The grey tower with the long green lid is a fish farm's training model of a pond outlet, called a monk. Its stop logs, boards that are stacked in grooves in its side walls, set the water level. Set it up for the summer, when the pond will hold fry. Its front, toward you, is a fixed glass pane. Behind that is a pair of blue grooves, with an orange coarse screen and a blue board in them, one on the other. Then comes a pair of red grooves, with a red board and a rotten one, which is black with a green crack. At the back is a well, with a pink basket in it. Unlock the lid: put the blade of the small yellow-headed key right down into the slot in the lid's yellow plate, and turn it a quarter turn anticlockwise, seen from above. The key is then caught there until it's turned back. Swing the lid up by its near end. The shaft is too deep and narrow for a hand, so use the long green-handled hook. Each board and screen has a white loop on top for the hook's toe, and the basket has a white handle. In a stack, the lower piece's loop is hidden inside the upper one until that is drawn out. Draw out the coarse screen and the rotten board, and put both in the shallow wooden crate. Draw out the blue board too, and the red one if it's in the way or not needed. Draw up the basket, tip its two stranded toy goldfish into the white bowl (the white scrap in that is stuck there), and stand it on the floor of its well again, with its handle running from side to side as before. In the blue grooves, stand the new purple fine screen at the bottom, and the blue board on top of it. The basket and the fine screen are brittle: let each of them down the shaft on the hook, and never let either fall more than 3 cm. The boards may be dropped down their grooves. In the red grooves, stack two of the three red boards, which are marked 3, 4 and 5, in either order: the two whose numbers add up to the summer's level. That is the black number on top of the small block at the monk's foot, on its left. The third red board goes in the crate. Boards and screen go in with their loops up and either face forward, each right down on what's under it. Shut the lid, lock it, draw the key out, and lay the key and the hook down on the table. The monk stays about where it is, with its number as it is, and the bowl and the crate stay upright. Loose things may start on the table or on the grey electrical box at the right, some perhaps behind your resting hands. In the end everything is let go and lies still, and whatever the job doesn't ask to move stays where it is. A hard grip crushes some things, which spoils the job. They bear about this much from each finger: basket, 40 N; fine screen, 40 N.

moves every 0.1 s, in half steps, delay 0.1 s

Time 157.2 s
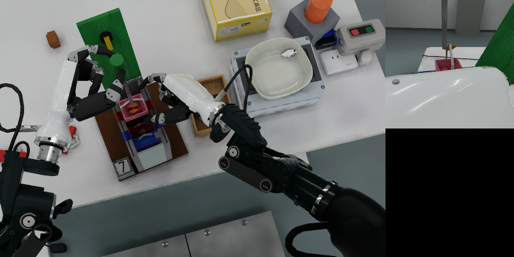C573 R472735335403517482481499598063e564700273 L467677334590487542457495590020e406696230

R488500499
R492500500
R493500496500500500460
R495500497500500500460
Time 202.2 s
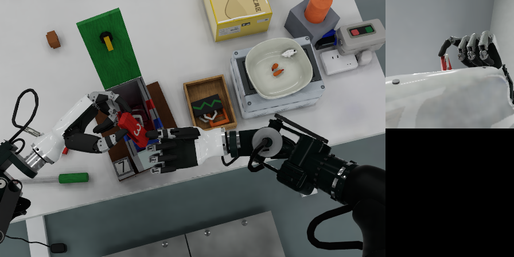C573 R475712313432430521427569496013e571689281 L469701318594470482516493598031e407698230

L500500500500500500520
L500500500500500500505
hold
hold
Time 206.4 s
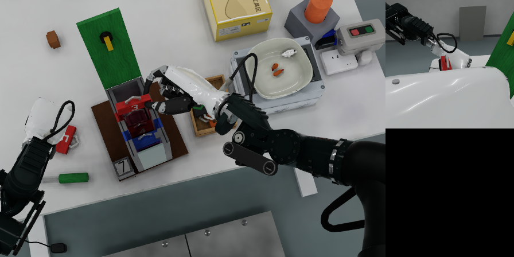C573 R474726335403512479480505598013e566675288 L423763331496600501526500596086e407688238

R493528503507500497492 L498512500501500506500
R496524501505500497492 L498510500
R496520501505500497492 L500510498499500504500e505494507
R496516501 L498508498e502492509
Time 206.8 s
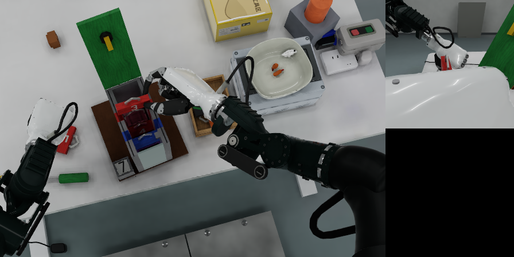C573 R473729336403514480480501598013e563678288 L423765331493600501526501597086e408688239

R496514501503502497492 L499502504501502504500
R498514500 L501502504
R498514500502500498492 L502504500
R498514502504500499492 L500504500502500502500
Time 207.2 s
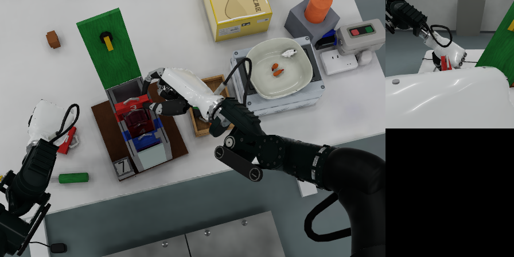C573 R472731337403516481481499598013e561680287 L422766331491600501527501596086e408688240

R498512498
R499508496 L502504498
R500504498 L502504498
L502504498
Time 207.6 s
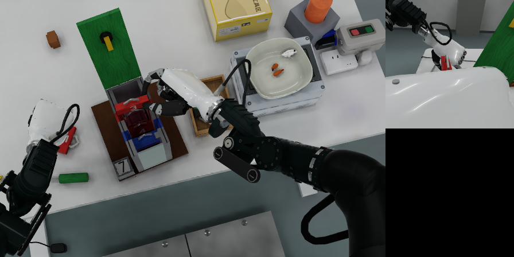C573 R472733337403517481481498598013e560681287 L422766332490599502526501596086e408688240

hold
hold
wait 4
R500504500499498496492
R502508500499496494492
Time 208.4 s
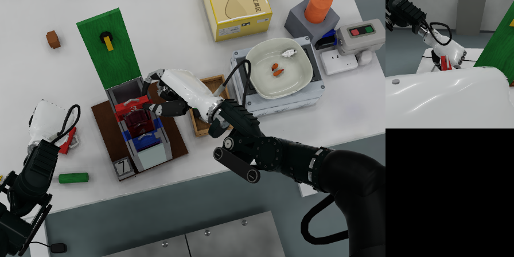C573 R472733337403517481480498598013e560681287 L422766331490599502527501596086e409688240

R500506502501494494492
R500508502501494494492
R498506502
R498506502
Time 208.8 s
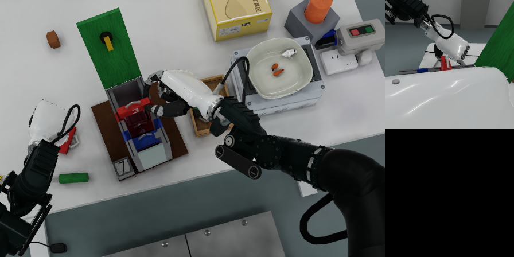C573 R473736337405522478477499597013e559681287 L422766331490599502527501596086e409688240

R498508500
R500510498
R500510498
R498510500
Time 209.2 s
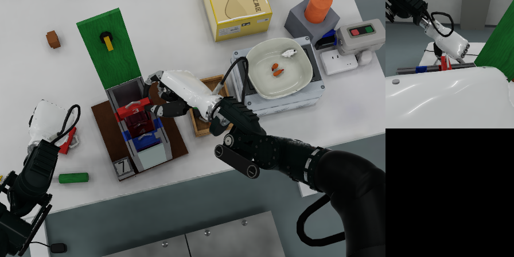C573 R472737337405522478477499597013e558682286 L422766331490599502527501596086e409688240

R498512500
R498510498
R500506498
hold
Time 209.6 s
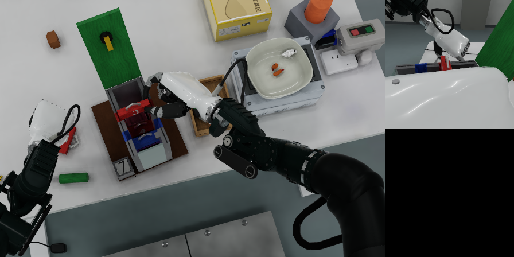C573 R472739337405522477477499597013e557683286 L422766331490599502527501596086e409688240

hold
hold
R500502500498500500530
R500500500500500500530
R500500500500500500519
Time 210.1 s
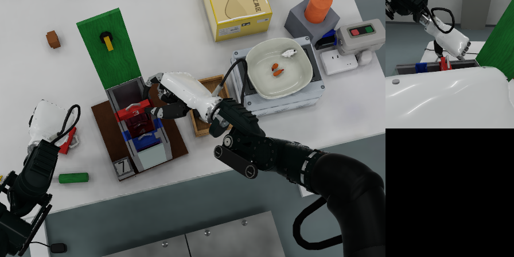C573 R472739337405522477477499597023e557683286 L422766331490599502527501596086e409688240

R500500500500500500505
hold
hold
hold
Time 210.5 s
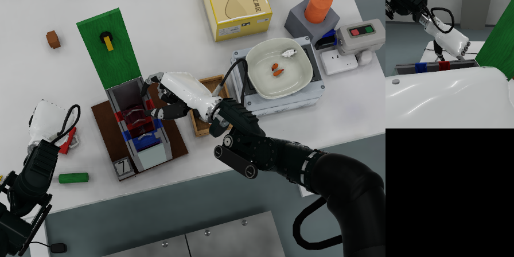C573 R472739337405522477477499597033e557683286 L422766331490599502527501596086e409688240

R514488503 L496520501501500504505
R525478506 L493536503501500506505
R526478512 L496532499
R524480513 L498524500499500504500
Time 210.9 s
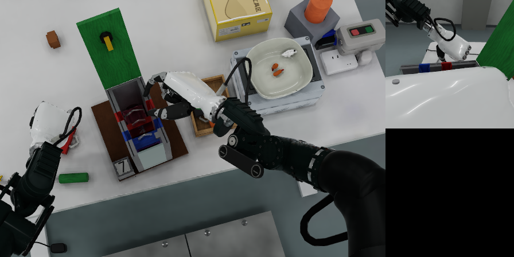C573 R475737337405521477476500597033e560681287 L421771332487599502526501596088e411690240

R523482509 L498522502
R520482511 L500522500502500502500
R517484508 L498518500
R513486507 L498514498e510498510
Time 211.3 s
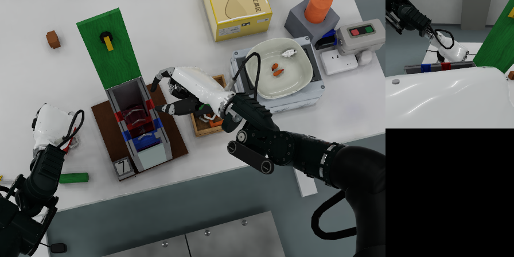C573 R478734338405521477476500597033e564678288 L420775332485599503526501596088e414692241

R509492506 L500512500e510496510
R505496505 L499504506
L501506504
L500510502
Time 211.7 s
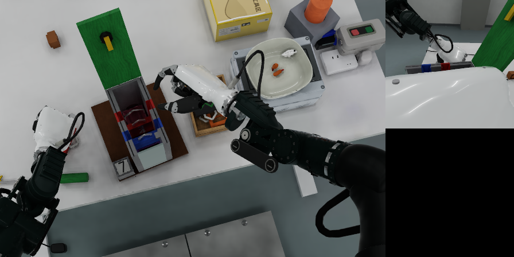C573 R480733339405522477477499597033e565677288 L420777332484599503526501597088e416693242

L500510500
L500506498500500502460
L501504496498500502460
L501504496498500502474
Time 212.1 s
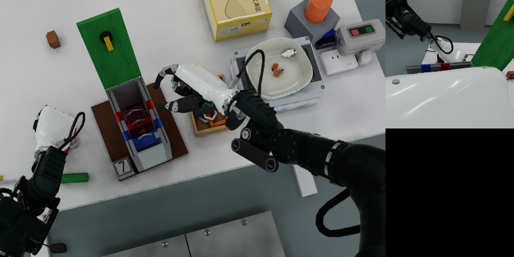C573 R480733339405522477477499597033e565677288 L420778333484599504526500596069e417693243

L497502495498500502490
L495502495498500502490
L497502495498500500490
L497502497
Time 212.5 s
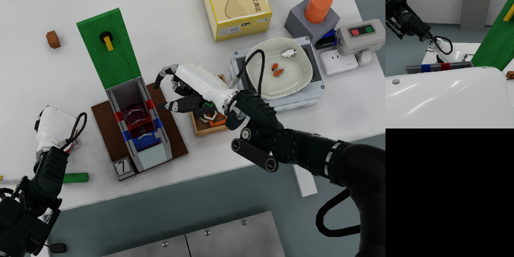C573 R480733339405522477477499597033e565677288 L421778332484599504526501596062e416693243

L497502497
L497502497
L497502497
L497502497
L497502497
L497502497
L497502497
R509472479513496497500 L499474496
R517446461526490491500 L501446496498500498490
R524430458533488489500 L519418498499504487490
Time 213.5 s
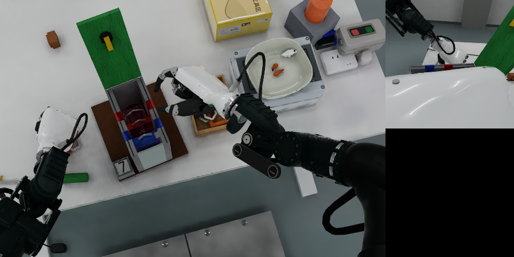C573 R481729334407527476473491596033e569672289 L422774331485599502527503596062e413690242

R525426462535490489500 L536410494496508479490
R521424460535490491500 L549408490495510474490
R521426460533490491500e546448494 L552408489496508472490
R518430463533488489500e548460488 L556408490496510471490
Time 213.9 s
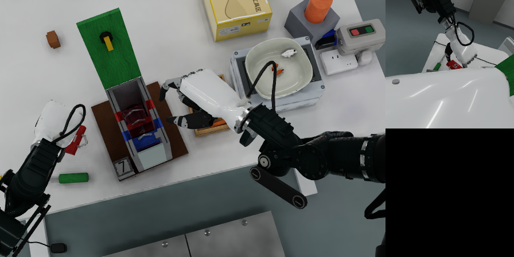C573 R485717326411539476464473590033e576661290 L431760328500600498532502595062e405682239

R522436466533490489500 L556410488496510472490
R516448473530492492500 L547420490497508477490
R509458479526492493500e527486490 L542430493498508479490
R508468483520494494500 L536440494498506481490
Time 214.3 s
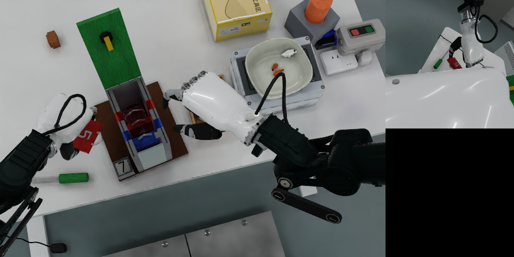C573 R488705318417552480454455577033e584654287 L444742325521598493539498592062e400675237

R505474485520494494500 L536440494496506481490
R503474486524494493500 L539438492496508481490
R499474487522494493500e521502490 L538438494498506481490
R498478489522492493500e523510491 L539438492498506481490
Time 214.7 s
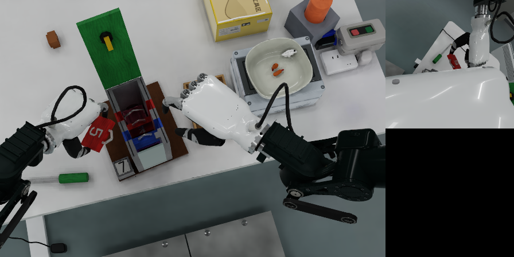C573 R488700315420558484449448568033e586651286 L451733323532594489543496590062e399672236

R504490491520494492500 L541438491498508481490
R500490492520494494500 L539440492498506481490
R493488494522492495500 L539440492496506481490
R491490496522492493500e509518496 L541438491496508479490
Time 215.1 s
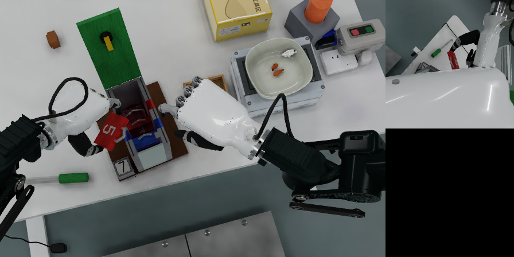C573 R488697313424564489442441556033e588652285 L460722321545588484546492588062e398670236

R491492496522492493500e511526494 L539438492498508481490
R498506500516496493500 L534446493498506483490
R495506503515496495500 L532452495499504485490
R491500502513496495500 L528460494499504487490
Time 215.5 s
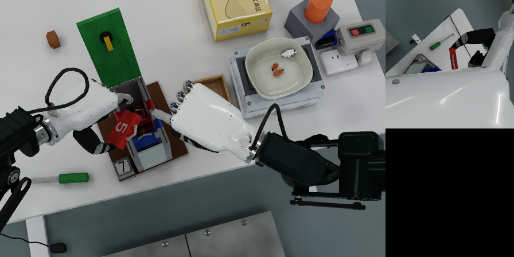C573 R487696313428569496436436543033e589654285 L468711319555581480549489587062e399669237

R492500500511496496500e505522497 L524468493498504489490
R492498500509496498500e509528496 L519472496500504492490
R500512500503500497500 L517476498499504494490
R496506501513496495500 L511484498
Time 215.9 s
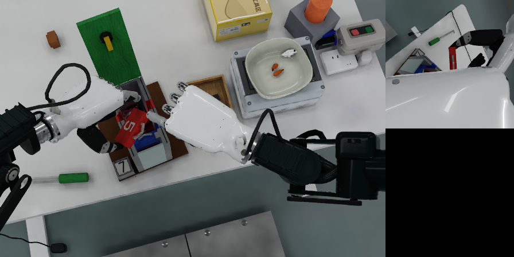C573 R485695313430571499433435537033e589657285 L472706318560577478550487586062e399668238

R487500501522492495500 L504492501
R485502501520494494500 L502494500
R490500500511496496500e498514500 L502494500
R492500500511496496500e500516498 L502494500
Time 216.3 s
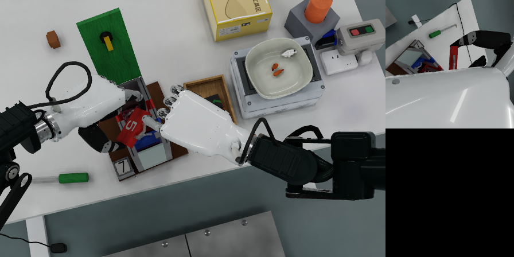C573 R483696313433574506430434526033e588657285 L472705318560576477550486586062e399668238

R494506501513496495500 L502494500
R490504500518494494500 L502494500
R490500500515494495500
R494500501507498497500
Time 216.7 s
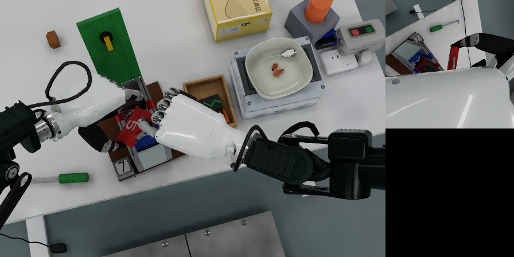C573 R482696313435575511426434516033e588659285 L472704318560576477550486585062e399668238

hold
hold
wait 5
R487512501
R477520501498500502500
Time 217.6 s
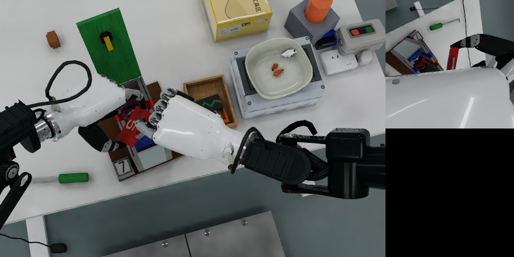C573 R481696314436576512426435514034e586659286 L473704318560576477550486585063e399668238

R478522497
R482520498
R486518499
R486516499
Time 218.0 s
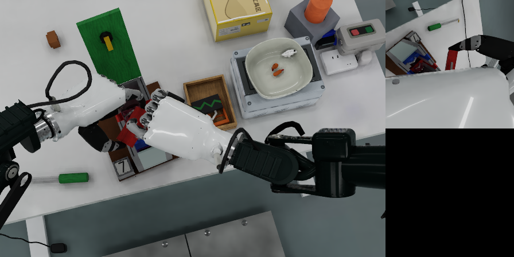C573 R477700314435575512426434515034e582662287 L473704318560576477550486585063e399668238

R490512500498502502500
R494508499
R495508497
R494510499
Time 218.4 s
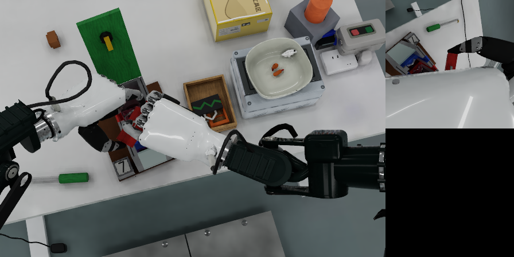C573 R475701314435575512427434516034e581664288 L473704318560576477550486585063e399668238

R494510501
R494510501
R496508499
R498506500500500500464e503512497
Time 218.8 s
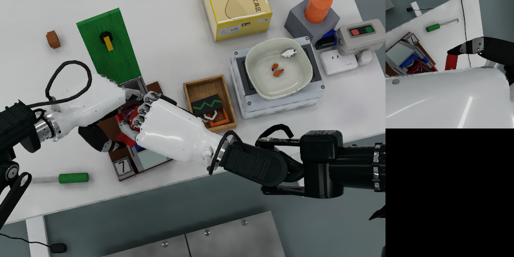C573 R474703314435575512427434516034e579665288 L473704318560576477550486585063e399668238

R500504500500500500464e505512497
R500504498498500500491
R500504498498500500491
R500502500498500500491
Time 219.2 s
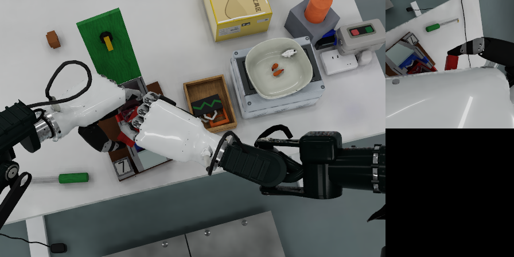C573 R474703314435575512427434516013e579666288 L473704318560576477550486585063e399668238

hold
hold
hold
hold
L500500500500500500530
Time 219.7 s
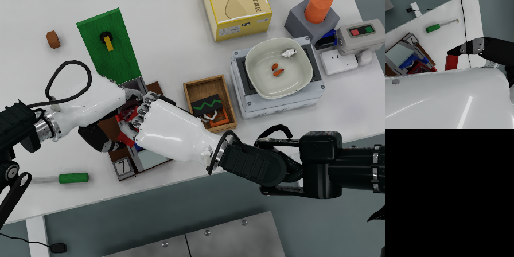C573 R474703314435575512427434516013e579666288 L473704318560576477550486585063e399668238

L500500500500500500530
L500500500500500500517
hold
hold
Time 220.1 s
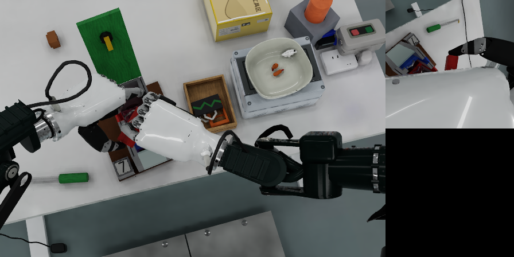C573 R474704314435575511426434516013e579666288 L473704318560576477550486585083e399668238

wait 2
L480478506
L463456512
L466460515
R519500525495512493491 L471476520496488491500
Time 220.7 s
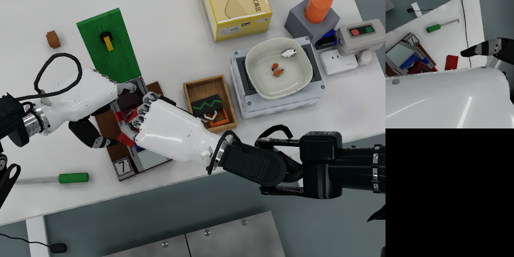C573 R474703314435575511426434516013e580666288 L469699319560576476551486585083e399666238

R537500547488524487491 L468484524490480481500
R530494539494518490491 L471494520490482488500
R528494539494518490491 L478506518488482487500
R538500551488524487491 L481508520486478481500
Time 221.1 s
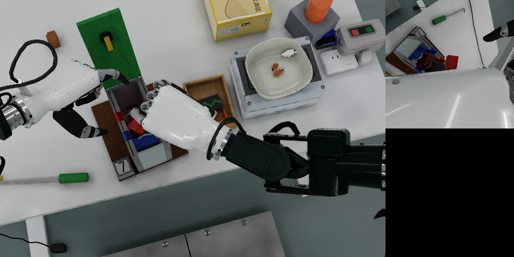C573 R479704321442581514425441530013e582663288 L464696323570569479540487591083e399666237

R528496541492518490491 L484510515491484486500
R526510539494516490491 L489510514490484488496
R533524546490522488491 L488508518487480483500
R532524542492520490491 L486510515489484485500
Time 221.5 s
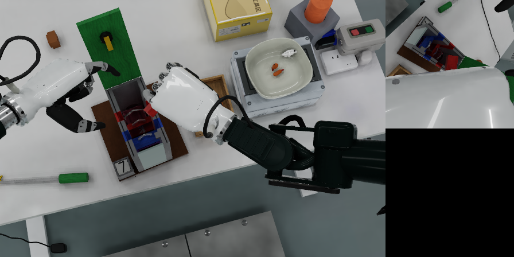C573 R487708331453587515426452547013e582661288 L461697327581557485525491597083e398669237

R525530536493516492491 L487510513491484486500
R525546536492518490491 L488508516489482485500
R527556537490518490491 L488512516489482485500
R524562532490516490491e488532499 L488510516489482483500
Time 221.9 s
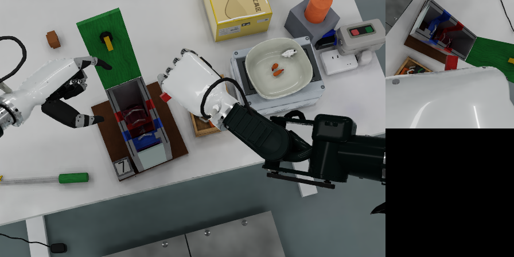C573 R491714337459590516429458557013e581663288 L459698330587548490514495599083e398672236

R524566530492516490491e486536499 L486510515489482483500
R521570525492514492491 L486510515489482485500
R513544513495508495491 L492508510492490492500
R512544513495508495491 L492508510492490490495
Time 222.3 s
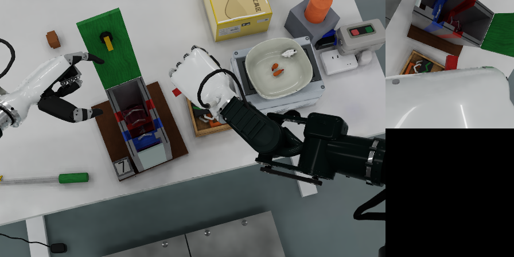C573 R496726343466593515434465566013e578669288 L456699333592538497502501600083e399674235

R514556519493510494491 L489506514491484486495
R520570523492512492491 L486510515489482485500
R510546512495508495491 L492510508492490490500
R510546512497508495491 L492508510492490490500
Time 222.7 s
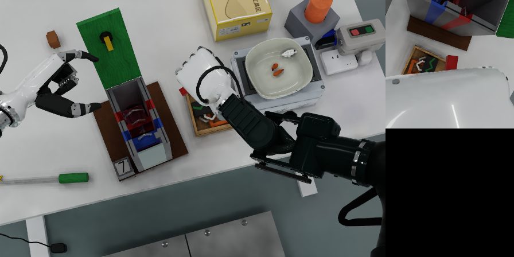C573 R499736347471595514437471572013e574673288 L454700335595530504493508599080e399676235

R514558519495510495491 L489508514491484486500
R518572520492512492491 L488510516489482485500
R508544508495506495491 L494510507492490492500
R508544508495506497491 L492506508494488490500
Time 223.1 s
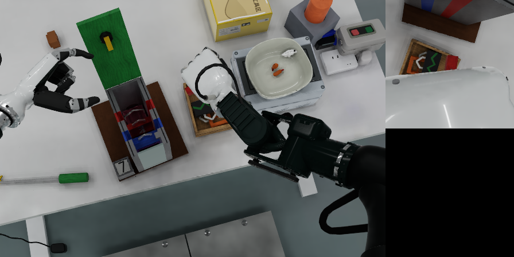C573 R502746351476596513442475577013e569679287 L452701338597522512485515598080e400678235

R514558519495510495491 L489506514491484486500
R518570522493512492491 L489512514489484485500
R505546507495506495491 L492508510494490490500
R498518498 L489508514491484486494
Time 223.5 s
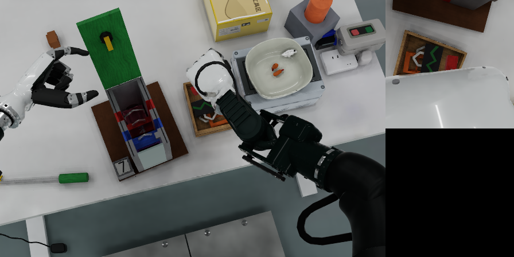C573 R505756355480597511446480582013e563684285 L450701340597515520477522595080e401680235

R498504498 L485510521484476478494
L485514521482474478500
L483514523483474476500
L483512523483474476500
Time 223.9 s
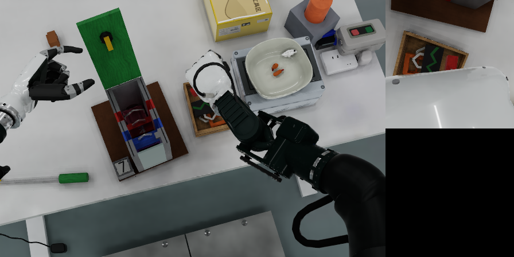C573 R505757355481598511446480582013e561685285 L447703345594503535466535588074e402682236

L483514523483474476500
L485512523483474476494
L485514523483474476494e506492511
L485512523483474476500e505488513
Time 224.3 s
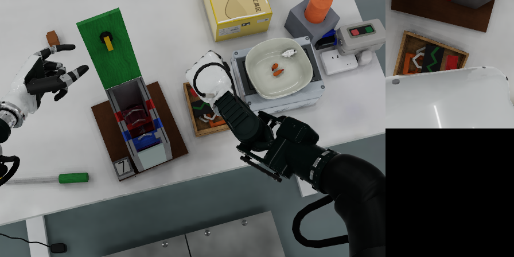C573 R505758355481598510446481582013e561685285 L443705349585492552459552575070e405685238

L478508524484474480500
L482508525484474478500
L486508526485474476500
L503504525488480481495e515484524
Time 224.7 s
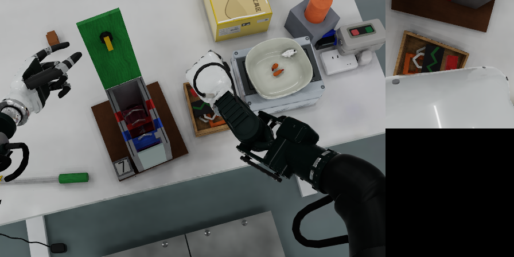C573 R505758355481598510446481582013e561685285 L439707354571486569456567560069e407684240

L519500525490488488495e515478526
L516496520495494495500
L518496512
L517502508
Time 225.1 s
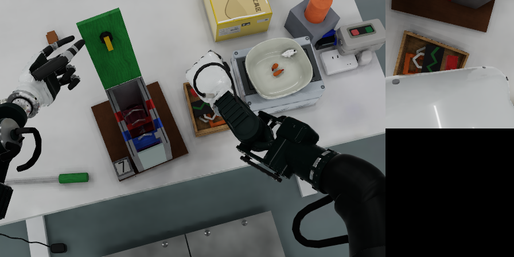C573 R505758355481598510446481582013e561685285 L441707358564484575457574552064e410681244

L515500507
L511502506e500480508
L509502504e498476508
L501496504
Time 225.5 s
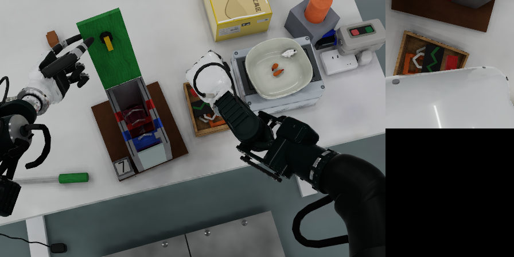C573 R505758355481598510446481582013e561685285 L445707359564484575459575552064e411680246

L501496506
L505500505
L505502503
hold
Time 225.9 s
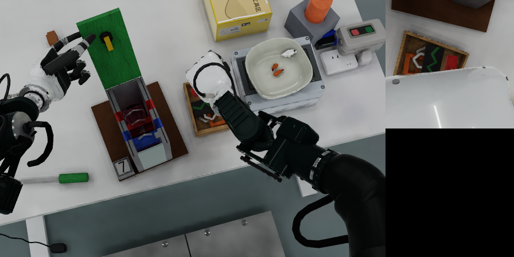C573 R505758355481598510446481582013e561685285 L446706360564484575458574552064e412678247

Le498490502
L500504500e498490502
L494502501
L496502499
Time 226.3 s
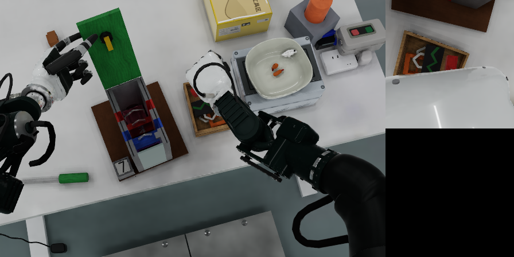C573 R505758355481598510446481582013e561685285 L447707361564484575457574552064e412677248

hold
hold
hold
hold
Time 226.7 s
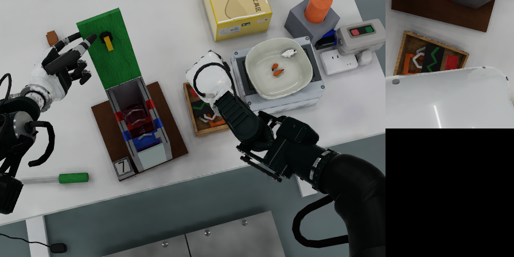C573 R505758355481598510446481582013e561685285 L446707360564484575457574552064e412677248

hold
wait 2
R500516500
R500528500500502502491
R497530497
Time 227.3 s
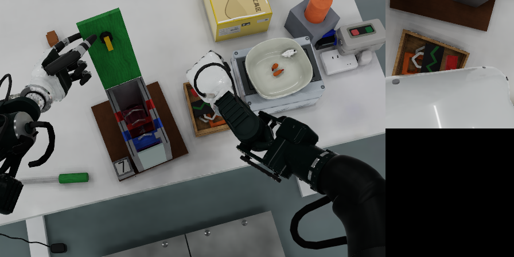C573 R505759355481598511447481582013e560686284 L446707360564484575457574552064e411677248

R497518497
R497514497
R498514500
R498514498502500502491
